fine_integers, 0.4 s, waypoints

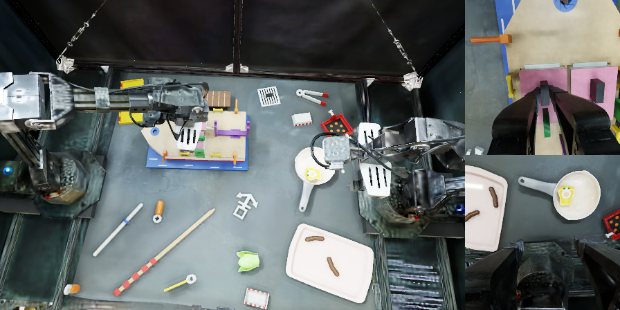R 13 -276 233, 1 17 -99, 100 1 1, 57. L 134 127 99, 3 25 -97, 100 2 3, 9. Camera -208 -18 899, 35 2 -94, 6 -100 0
1328,-27572,23337,-21305,-21443,-1872,5713,13424,12720,9903,-20713,-21318,-2976,867

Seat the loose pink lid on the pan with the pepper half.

1306,-27567,23349,-21294,-21433,-1875,5788,13408,12786,9749,-20713,-21318,-2977,2280
